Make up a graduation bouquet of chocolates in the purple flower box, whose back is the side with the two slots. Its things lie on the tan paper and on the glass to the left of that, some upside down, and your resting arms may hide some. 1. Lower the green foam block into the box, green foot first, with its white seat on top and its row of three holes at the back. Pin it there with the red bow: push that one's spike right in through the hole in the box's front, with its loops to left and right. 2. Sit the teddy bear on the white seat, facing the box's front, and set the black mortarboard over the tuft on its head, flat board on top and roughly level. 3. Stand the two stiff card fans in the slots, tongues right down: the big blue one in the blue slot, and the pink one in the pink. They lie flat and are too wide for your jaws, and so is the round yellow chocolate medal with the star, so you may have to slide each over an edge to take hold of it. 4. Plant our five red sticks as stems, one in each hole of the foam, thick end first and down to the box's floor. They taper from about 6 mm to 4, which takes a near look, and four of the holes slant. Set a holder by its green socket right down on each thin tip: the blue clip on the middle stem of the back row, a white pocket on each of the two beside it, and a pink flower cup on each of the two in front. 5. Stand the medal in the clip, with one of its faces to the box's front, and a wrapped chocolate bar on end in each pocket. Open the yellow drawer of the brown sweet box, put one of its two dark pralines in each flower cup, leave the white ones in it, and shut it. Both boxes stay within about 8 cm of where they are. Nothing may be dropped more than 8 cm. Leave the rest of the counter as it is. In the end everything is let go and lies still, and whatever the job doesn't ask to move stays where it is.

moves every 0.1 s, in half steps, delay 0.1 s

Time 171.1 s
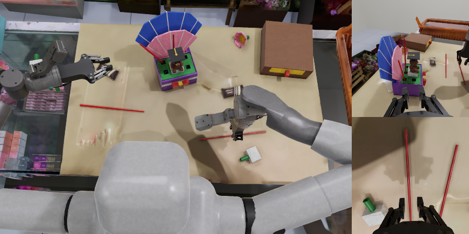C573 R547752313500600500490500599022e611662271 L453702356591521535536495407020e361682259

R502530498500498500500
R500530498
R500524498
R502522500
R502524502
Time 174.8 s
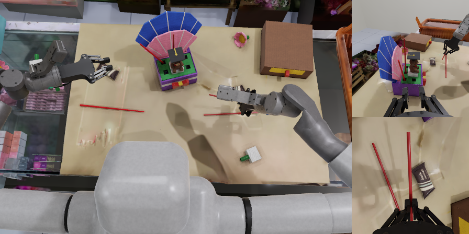C573 R553739344470583547532462587004e617678249 L453702356591521535536495407020e361682259

R493442592538542570496e493616446
R474418609544544582496e480642467
R464406606542540584496e466648494
R455408596534534582496e457634520
R445412585526530579496e448622541
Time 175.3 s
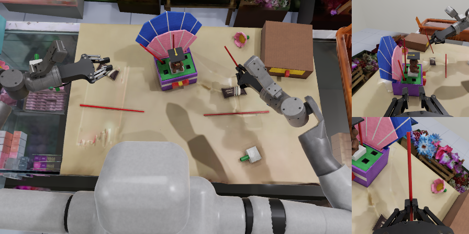C573 R548721369454534582581478555004e612706243 L453702356591521535536495407020e361682259

R436416577520524575496e441610559
R424422564514518569496e436592569
R417430552509510561496e436572575
R416438540505504550496e442554571
R424450530502502538496e449538563
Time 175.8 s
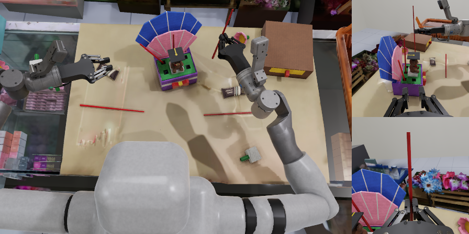C573 R532703384459499591589524540004e599727256 L453702356591521535536495407020e361682259

R437464519500500528496e461524548
R458478508499498516496e476512531
R480492503e489504513
R494498500
hold
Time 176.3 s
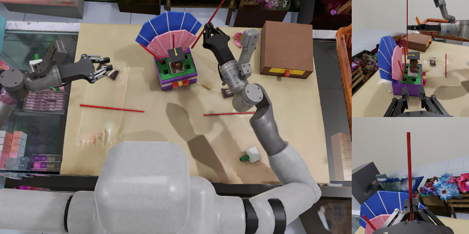C573 R523698387460494591585535540004e592732263 L453702356591521535536495407020e361682259

R496502500
R496502500
hold
R496502498
R496502498
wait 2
R490524497e494506492
R472568491502500500496e489516479
R467584488e487518475
R476558491e493510486
R494518496
